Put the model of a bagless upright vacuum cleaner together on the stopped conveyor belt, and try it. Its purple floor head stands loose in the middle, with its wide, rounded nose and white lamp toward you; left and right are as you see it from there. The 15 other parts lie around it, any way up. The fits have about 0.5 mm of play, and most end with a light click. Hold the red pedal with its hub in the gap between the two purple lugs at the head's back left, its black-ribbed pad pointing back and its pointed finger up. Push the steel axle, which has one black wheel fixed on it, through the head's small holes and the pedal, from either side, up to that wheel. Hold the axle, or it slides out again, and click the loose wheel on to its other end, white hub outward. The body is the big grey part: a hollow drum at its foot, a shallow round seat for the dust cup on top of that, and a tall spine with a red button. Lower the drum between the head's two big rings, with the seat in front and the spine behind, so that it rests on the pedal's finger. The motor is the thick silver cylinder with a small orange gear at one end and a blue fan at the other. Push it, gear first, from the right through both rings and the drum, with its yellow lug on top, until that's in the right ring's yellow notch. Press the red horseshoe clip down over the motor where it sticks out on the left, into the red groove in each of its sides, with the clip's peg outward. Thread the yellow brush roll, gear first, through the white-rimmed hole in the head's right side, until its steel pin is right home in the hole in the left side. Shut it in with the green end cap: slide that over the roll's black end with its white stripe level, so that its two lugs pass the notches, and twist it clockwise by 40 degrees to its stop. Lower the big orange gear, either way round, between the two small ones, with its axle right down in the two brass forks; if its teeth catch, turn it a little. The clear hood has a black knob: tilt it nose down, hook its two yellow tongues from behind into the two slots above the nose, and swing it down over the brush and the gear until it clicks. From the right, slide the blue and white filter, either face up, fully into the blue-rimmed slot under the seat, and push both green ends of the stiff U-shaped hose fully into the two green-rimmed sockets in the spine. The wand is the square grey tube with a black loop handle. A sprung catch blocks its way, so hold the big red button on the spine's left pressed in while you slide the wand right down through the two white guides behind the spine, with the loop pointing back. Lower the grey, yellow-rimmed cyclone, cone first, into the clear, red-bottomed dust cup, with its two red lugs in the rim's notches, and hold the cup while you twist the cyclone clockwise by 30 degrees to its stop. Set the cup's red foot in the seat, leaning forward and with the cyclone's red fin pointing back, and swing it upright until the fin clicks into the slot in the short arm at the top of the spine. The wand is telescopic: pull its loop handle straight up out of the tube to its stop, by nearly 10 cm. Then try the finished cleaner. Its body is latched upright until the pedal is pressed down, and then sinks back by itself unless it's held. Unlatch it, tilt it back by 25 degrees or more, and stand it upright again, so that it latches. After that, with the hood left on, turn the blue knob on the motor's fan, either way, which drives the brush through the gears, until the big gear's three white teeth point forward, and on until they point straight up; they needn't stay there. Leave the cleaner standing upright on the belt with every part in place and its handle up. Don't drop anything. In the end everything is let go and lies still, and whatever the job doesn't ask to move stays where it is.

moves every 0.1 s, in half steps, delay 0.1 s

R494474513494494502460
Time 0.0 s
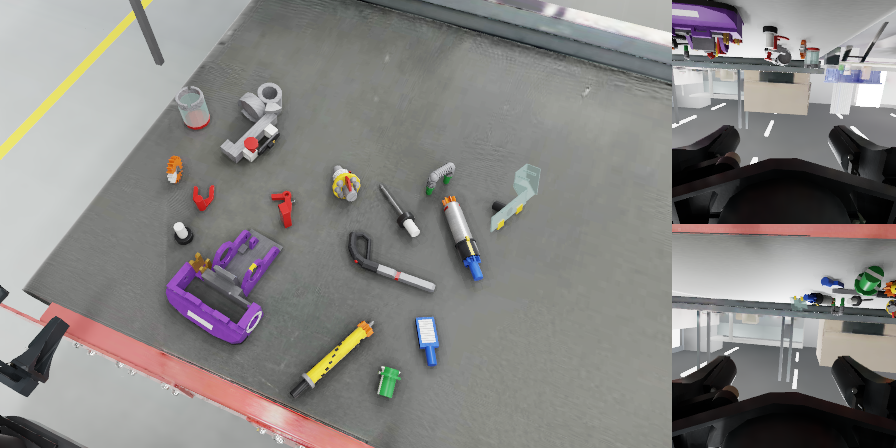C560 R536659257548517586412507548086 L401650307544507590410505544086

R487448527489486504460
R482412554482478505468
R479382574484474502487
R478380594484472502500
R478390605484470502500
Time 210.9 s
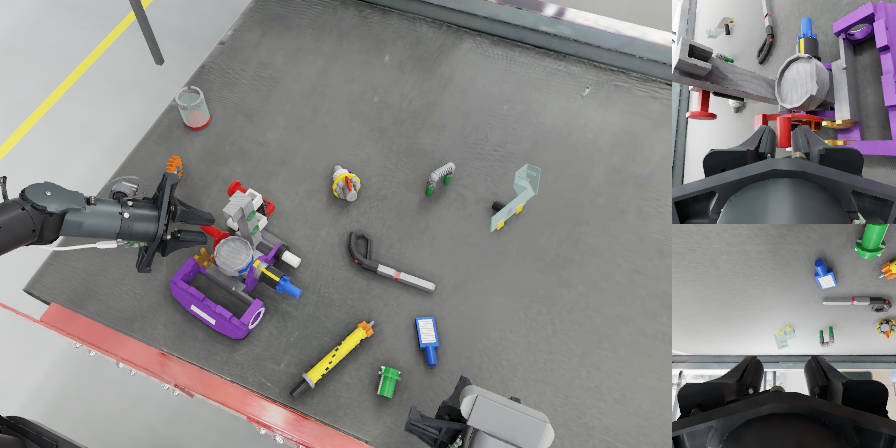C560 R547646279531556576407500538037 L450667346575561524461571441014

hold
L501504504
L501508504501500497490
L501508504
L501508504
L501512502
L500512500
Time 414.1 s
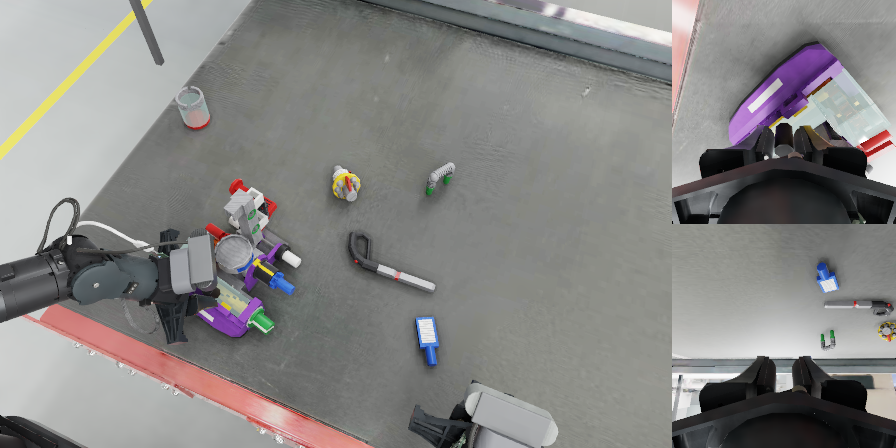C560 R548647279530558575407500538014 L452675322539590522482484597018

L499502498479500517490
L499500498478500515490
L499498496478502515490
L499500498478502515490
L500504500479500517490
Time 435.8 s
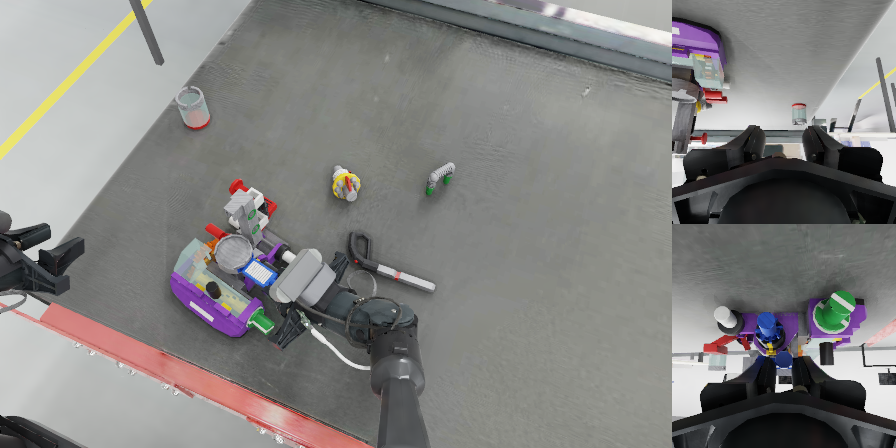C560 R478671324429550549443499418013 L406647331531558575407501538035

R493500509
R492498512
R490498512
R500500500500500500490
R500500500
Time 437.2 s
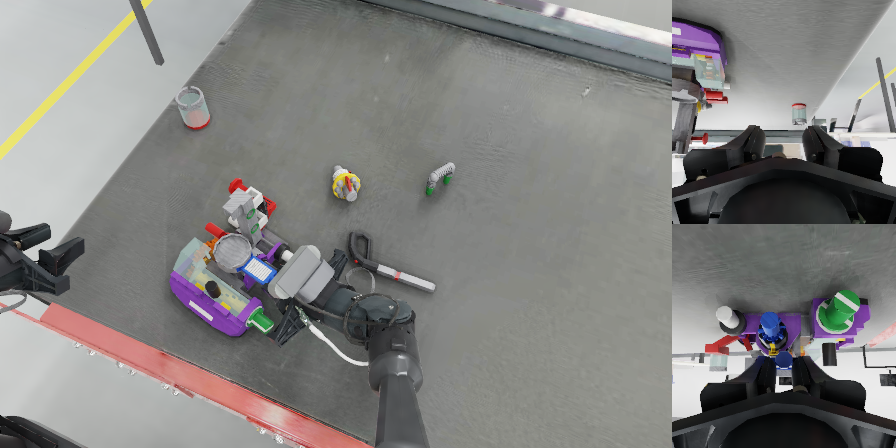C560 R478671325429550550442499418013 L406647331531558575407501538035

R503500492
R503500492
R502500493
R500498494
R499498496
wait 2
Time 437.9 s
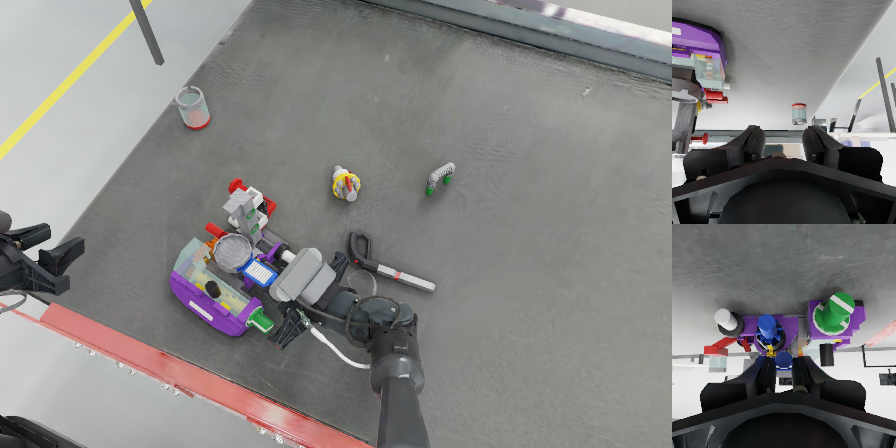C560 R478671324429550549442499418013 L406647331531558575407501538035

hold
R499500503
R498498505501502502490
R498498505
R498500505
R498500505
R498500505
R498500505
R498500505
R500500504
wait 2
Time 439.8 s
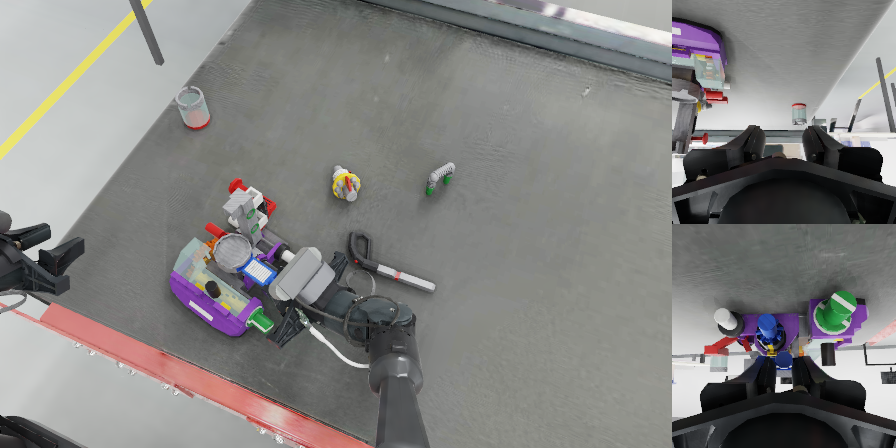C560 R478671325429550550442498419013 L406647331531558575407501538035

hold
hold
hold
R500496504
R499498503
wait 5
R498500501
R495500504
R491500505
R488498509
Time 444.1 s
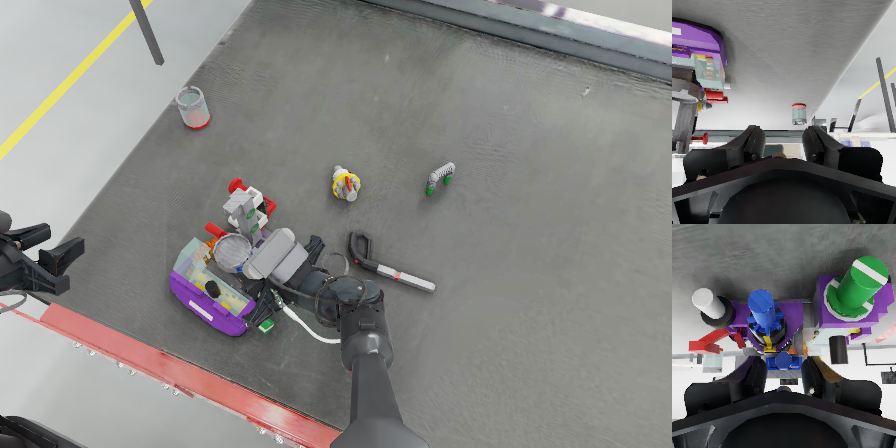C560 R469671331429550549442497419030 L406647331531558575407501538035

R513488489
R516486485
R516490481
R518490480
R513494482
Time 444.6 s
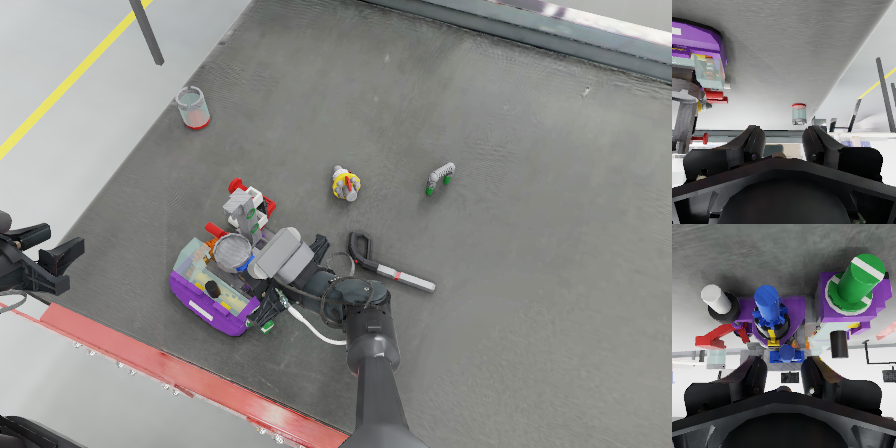C560 R471669331429549550441498419030 L406647331531558575407501538035

R514490480
R517488477
R516490479
R510494486
R504500488
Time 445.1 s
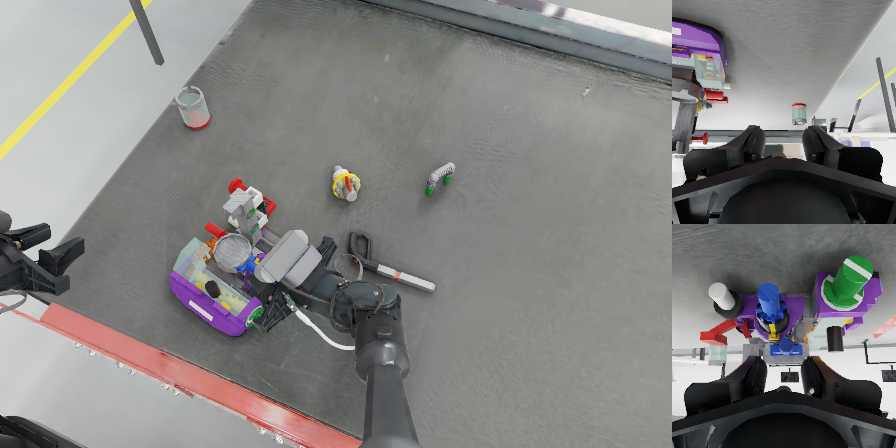C560 R473667329429549550442498419030 L406647331531558575407501538035

R504502488
R505502490
R503502490
R502500493
R502500495
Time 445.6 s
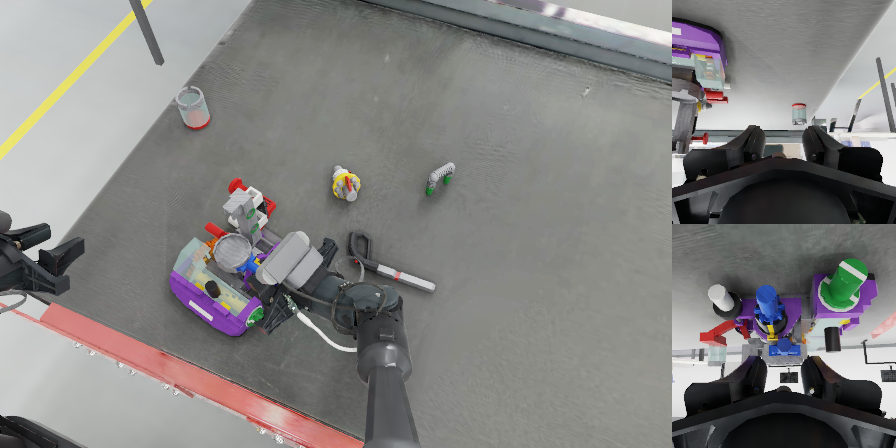C560 R474667328428549549442498419030 L406647331531558575407501538035

hold
hold
hold
hold
hold
R504494500506502498511
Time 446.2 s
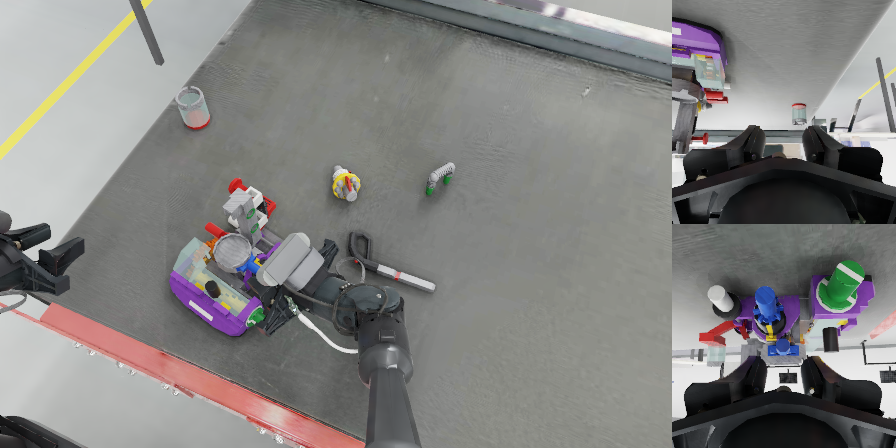C560 R474667327428549549442498418030 L406647331531558575407501538035

R509486501511502494511
R515480505517504489505
R522476513523506487500
R528476517527508486500
R531474520526508484500
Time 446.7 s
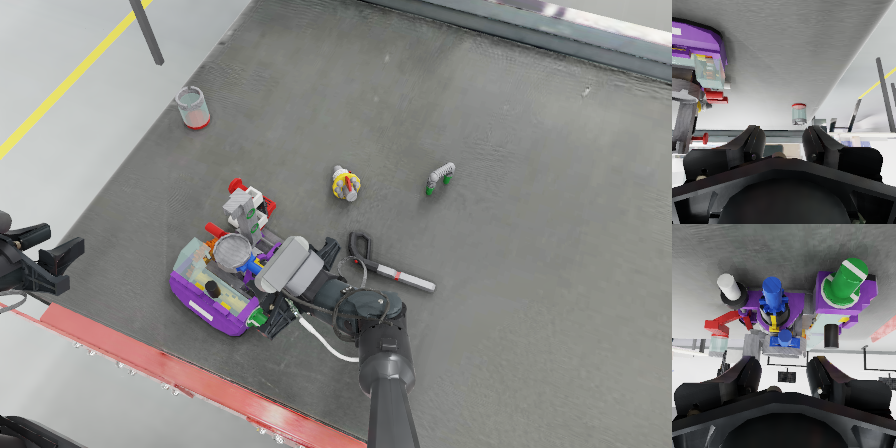C560 R476664327431549553443508418040 L406647331531558575407501538035

R535472525529510480500
R538470526530510478500
R544470530533512475500
R548470531534512472500
R553470533535514469500
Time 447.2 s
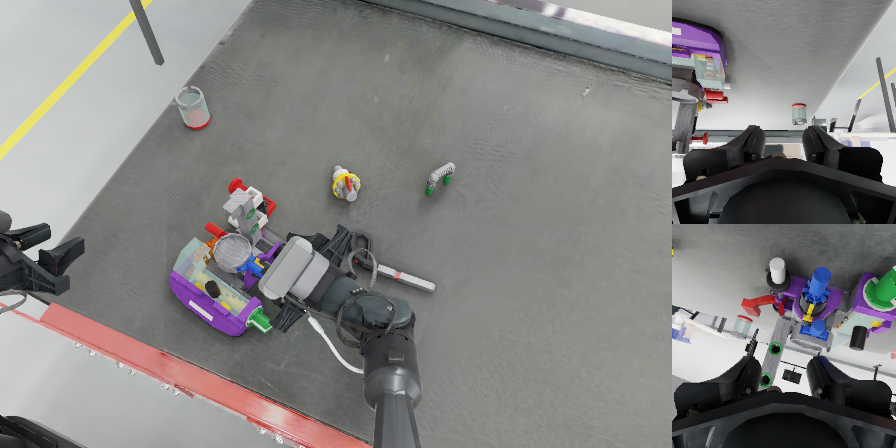C560 R482658330439545565443532424040 L406647331531558575407501538035

R558470534535514468500
R560472535531516465500
R562472534531516463500
R565474535528516461500
R567474536527516460500
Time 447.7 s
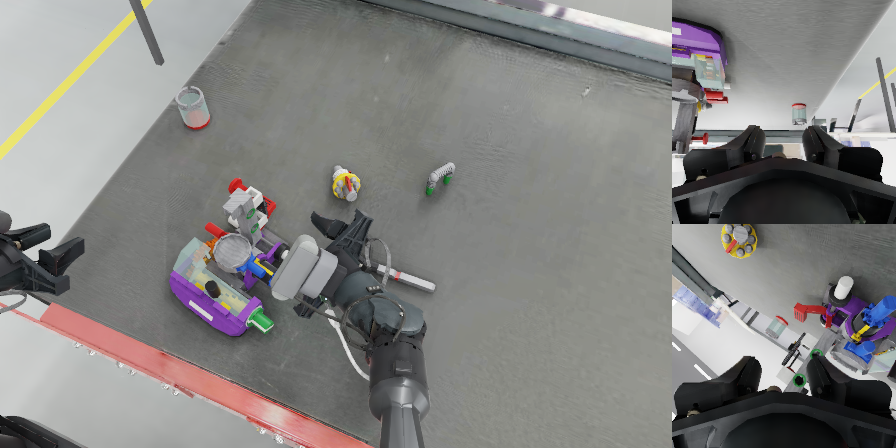C560 R493652337455541580450563440040 L406647331531558575407501538035

R570474538525516458500
R571472541524516457500
R572470543522516455500
R573472545521516454500
R573480547516516451500
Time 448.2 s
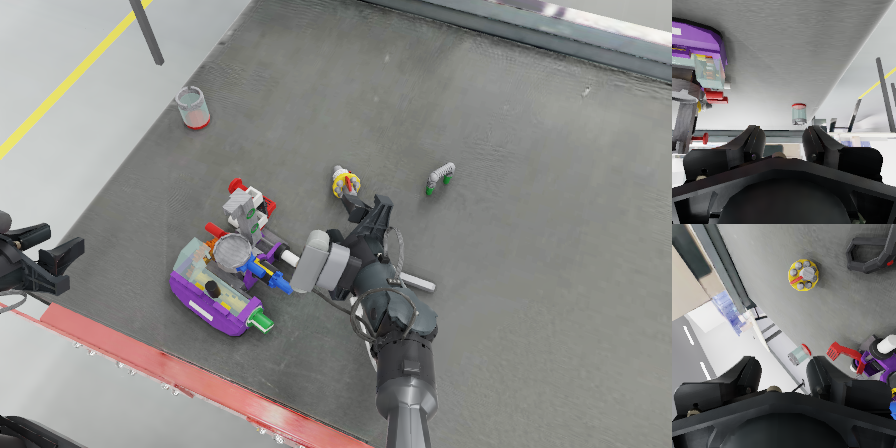C560 R506647343474538589467583455040 L406647331531558575407501538035

R574488549511516451500
R577494550507516450500
R577496550507514450500
R577498552504512449500
R576500553501512446500
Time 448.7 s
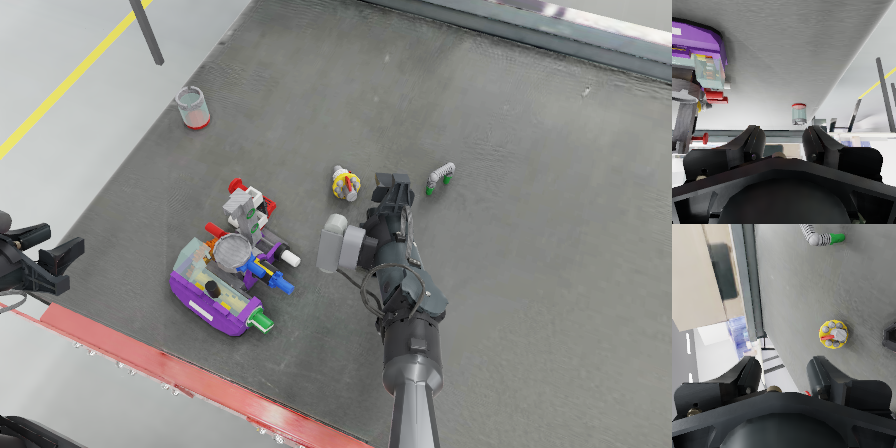C560 R520648352494538592492592462040 L406647331531558575407501538035

R576504554497512448500
R574508553495510448500
R574516553491508448500
R574520553489506449500
R550508537494504462500
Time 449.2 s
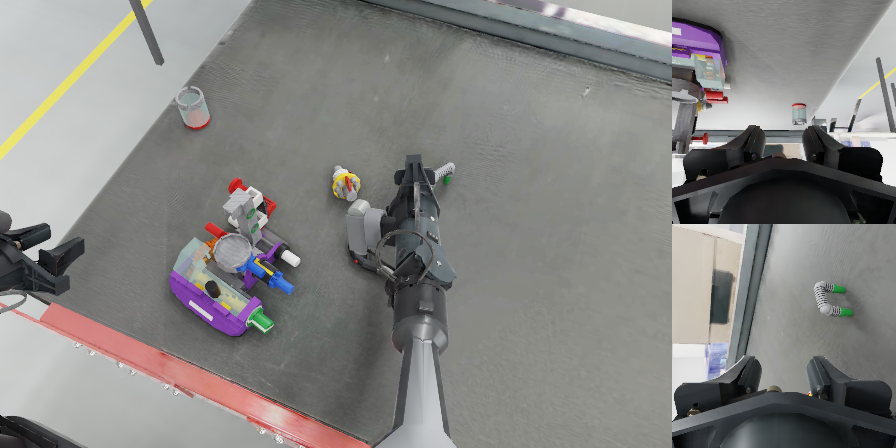C560 R533653361511542590515589457040 L406647331531558575407501538035

R547508534491502460500
R548510537491500459500
R550516541488500457500
R546518538487500460500
R536506527491500469500
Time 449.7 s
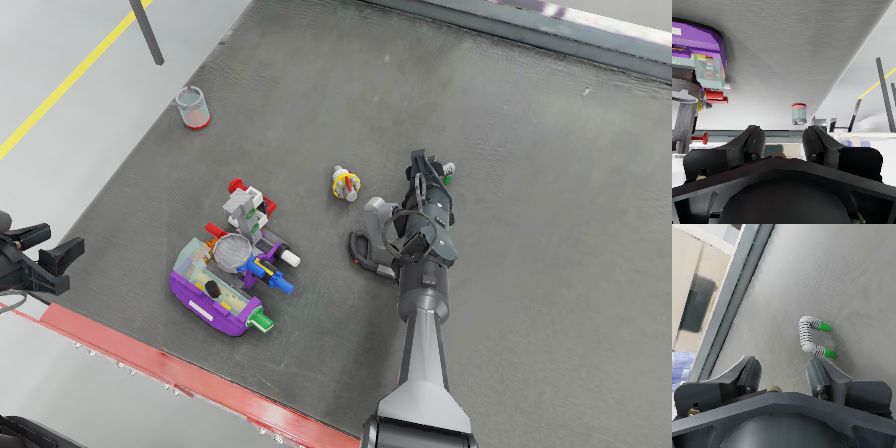C560 R543664369523547585533578448040 L406647331531558575407501538035

R527496526495500476500
R523486526499498481500
R518480525502498482500
R517478523503496484500
R513472518503498486500
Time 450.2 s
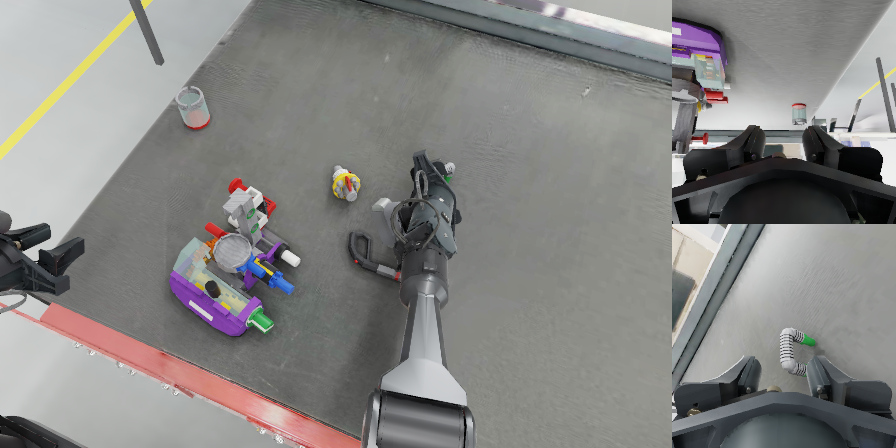C560 R547669372526550582538573443040 L406647331531558575407501538035

R512466519503496486500
R510464520506496487500
R509462522506496487500
R509464522507496489500
R507460519507496489500
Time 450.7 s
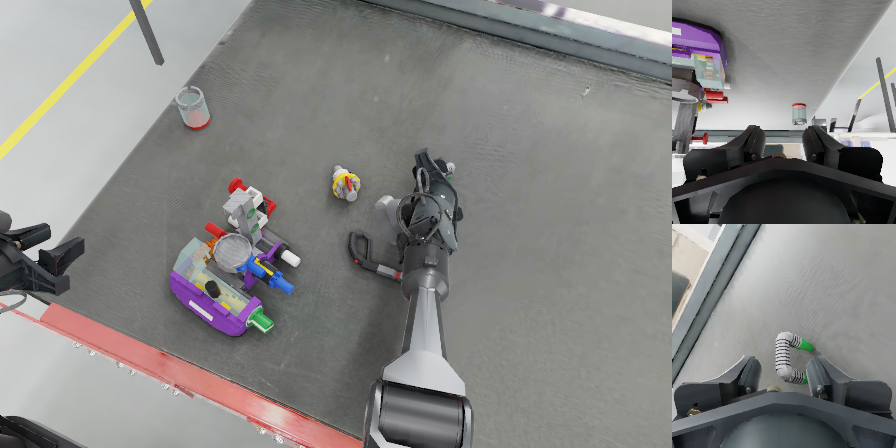C560 R548672375527551582538572442040 L406647331531558575407501538035

R505458513508496488500
R504454509508496488500
R504452509508496488500
R502452510508494486500
R502452510508494486500
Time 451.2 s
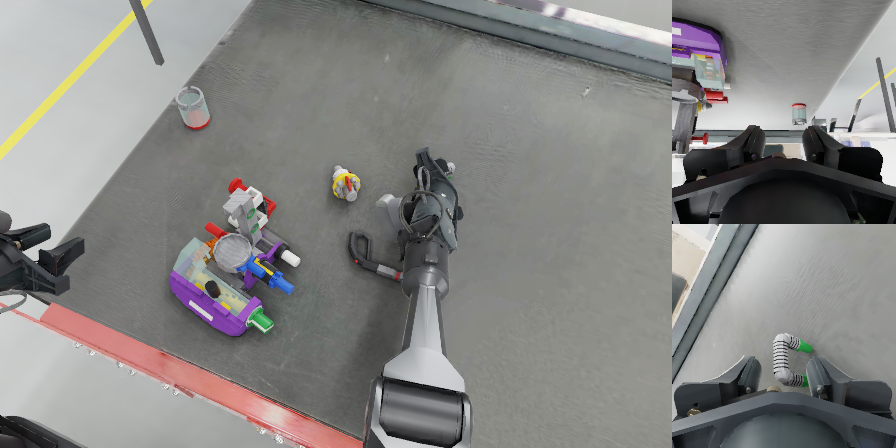C560 R549672376527551581538572442040 L406647331531558575407501538035

R503458507507496489500
R500466504505496492500
R499474503505498496500
R499482503
R498490501
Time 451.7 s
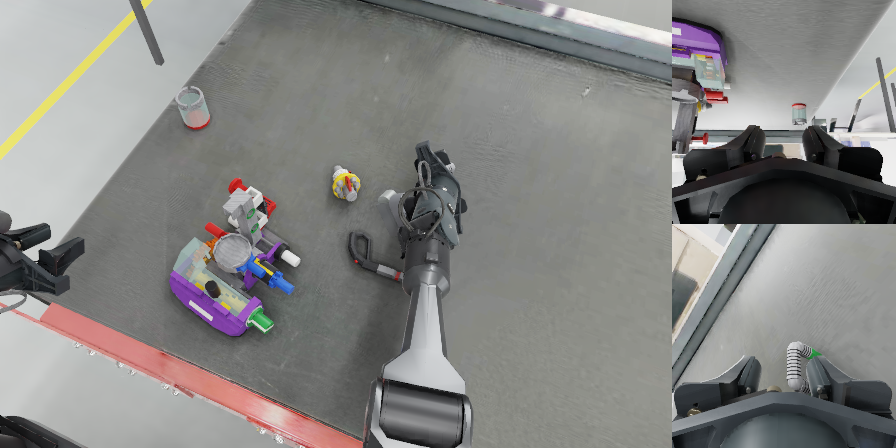C560 R549668377528548583542571444040 L406647331531558575407501538035

R498496501
hold
hold
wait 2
R501516502496500501500
R503530503495502504500
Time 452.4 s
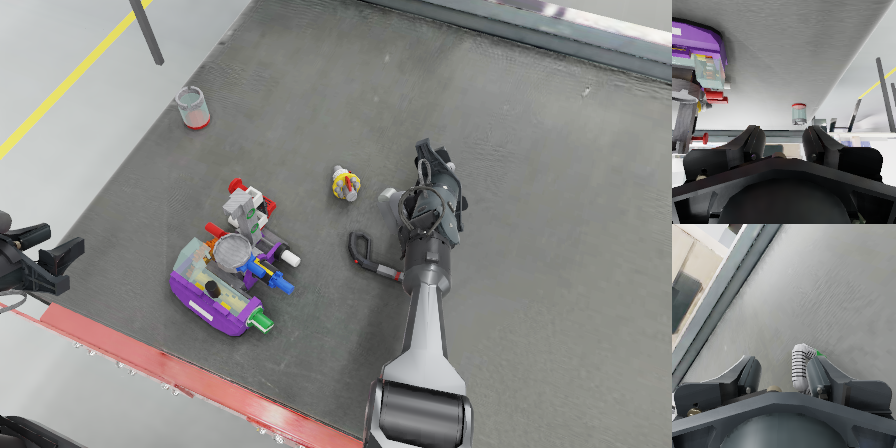C560 R549667377528547584543572445040 L406647331531558575407501538035

R505538509495502504500
R508544514493502505500
R509538512493502503500
R509530512
R509524512
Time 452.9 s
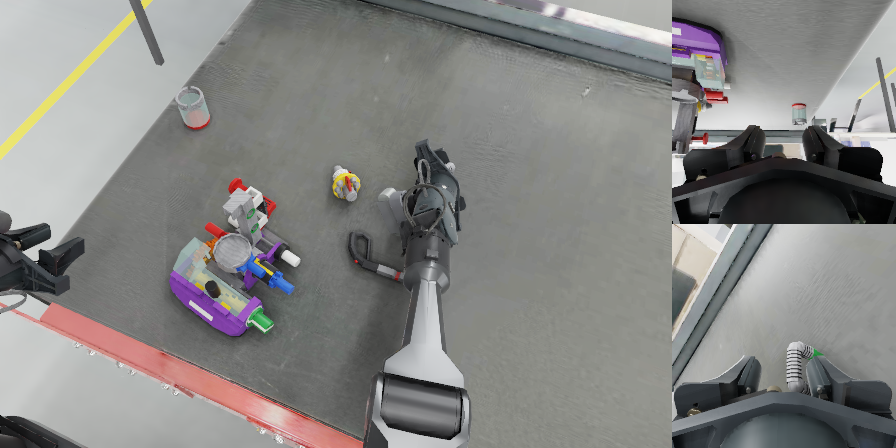C560 R549671379527549583542571444040 L406647331531558575407501538035

R509520512
R508522510
R508524510
R509524512
R507522508
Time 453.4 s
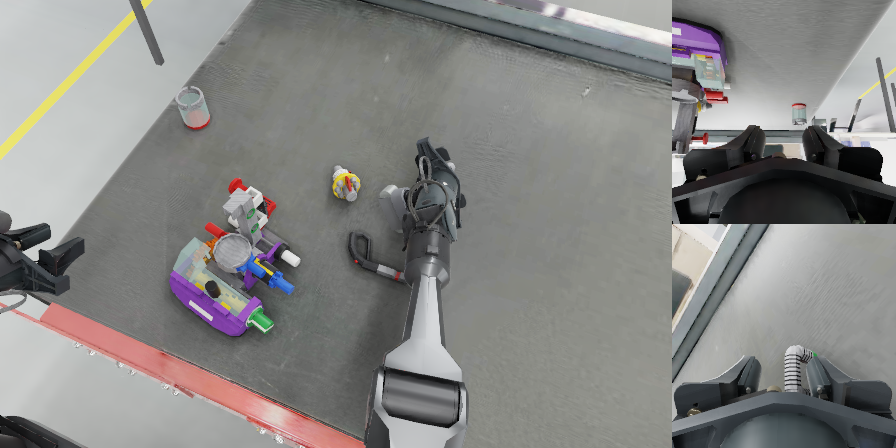C560 R550673382527550582542571443040 L406647331531558575407501538035

R505516502
R504512500
R504510500
R502510499
R502510499
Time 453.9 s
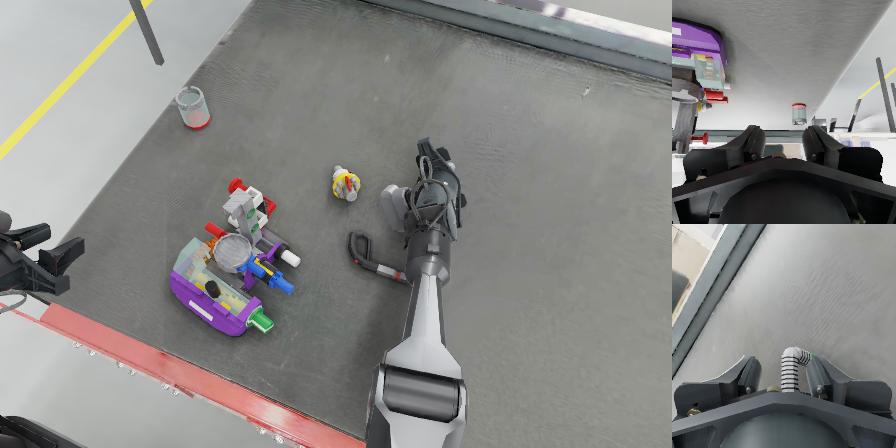C560 R551674383527550582542571443040 L406647331531558575407501538035

R502508499
R502506499
hold
hold
hold
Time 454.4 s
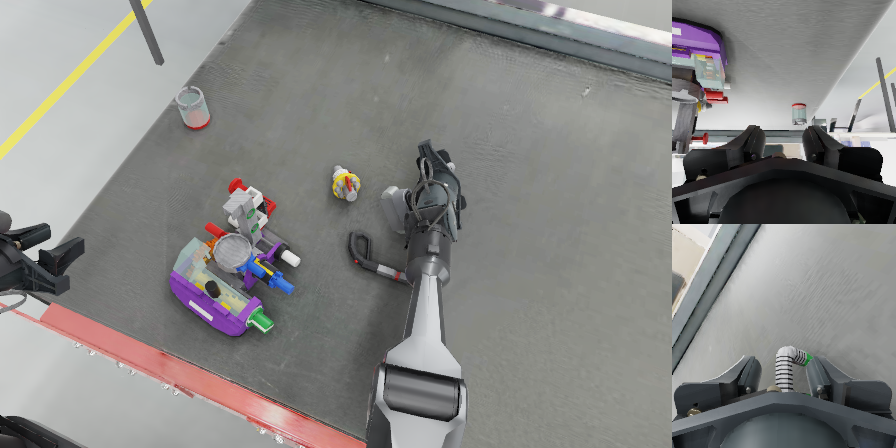C560 R551676382527551581541571442040 L406647331531558575407501538035

R500500500500500500460
R500500500500500500460
R498500501500500500475
R498500501500500500486
R500500500500500500486
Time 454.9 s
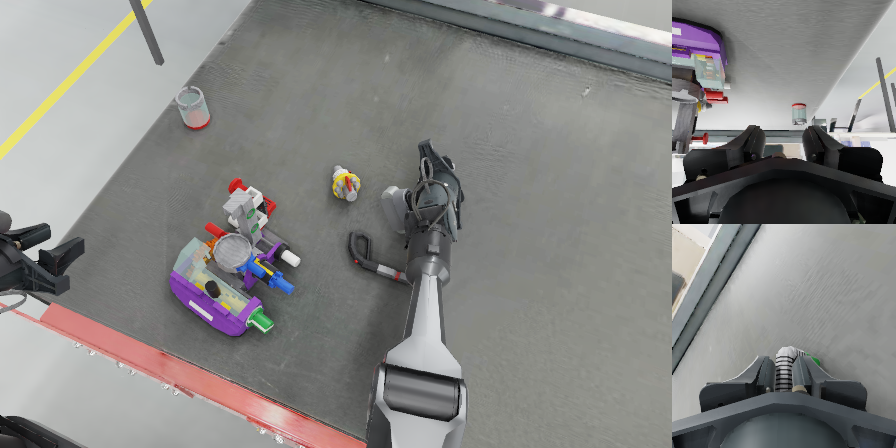C560 R551676383527551581541571442014 L406647331531558575407501538035

R498500501502500499486
hold
hold
hold
hold
hold
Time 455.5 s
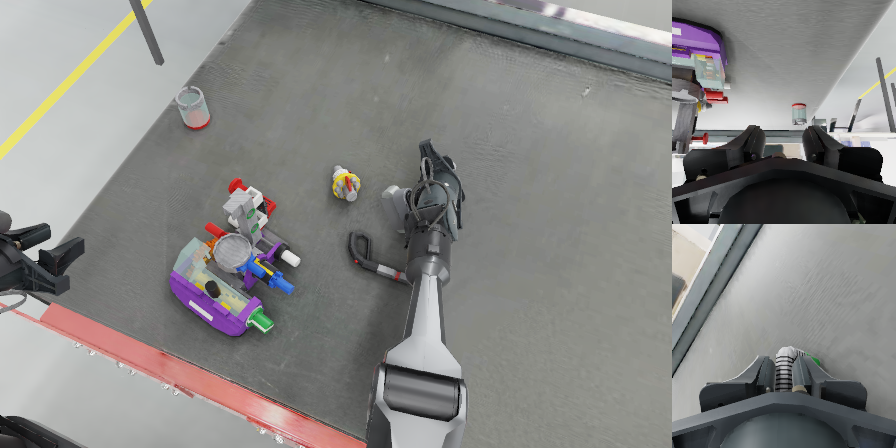C560 R552675383528551582541571442014 L406647331531558575407501538035

hold
hold
hold
hold
R500482500
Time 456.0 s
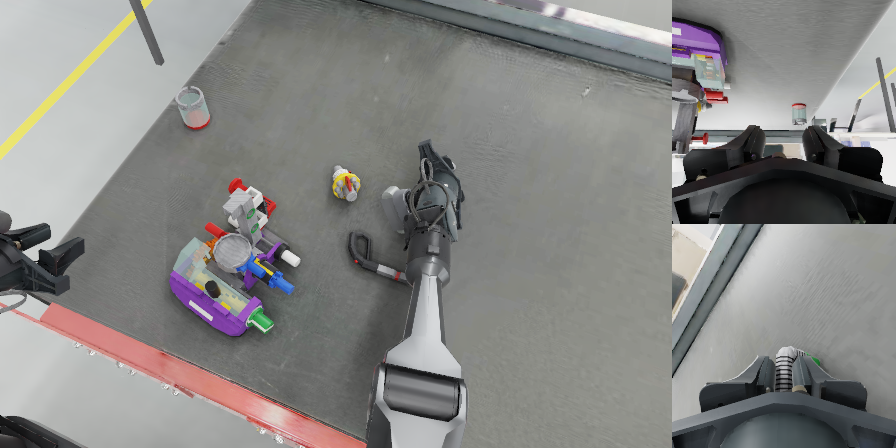C560 R551675383528550582541571443014 L406647331531558575407501538035

R501466497
R491444493500502506490
R480424486503504514490
R459412477507508525490
R439414470511510534490
R428432461510512543490
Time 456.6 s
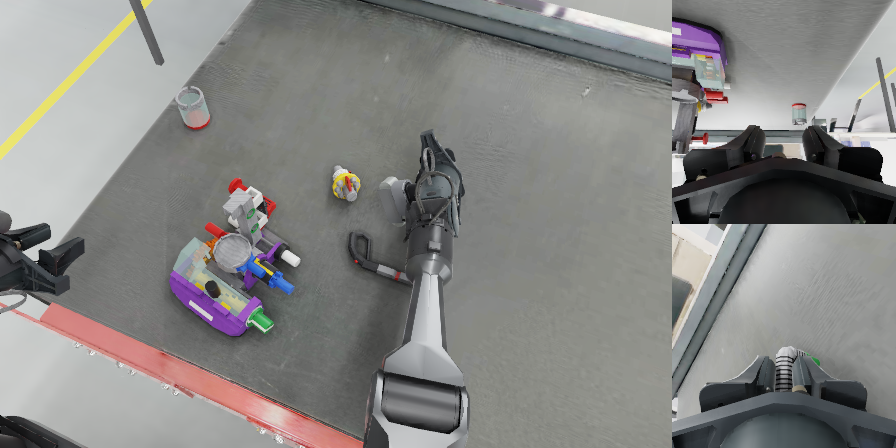C560 R548666380526552582534574442014 L406647331531558575407501538035

R424450456507514547490
R447470469505510535490
R449474468503510535490
R445476461504512539490
R437476453503516546490
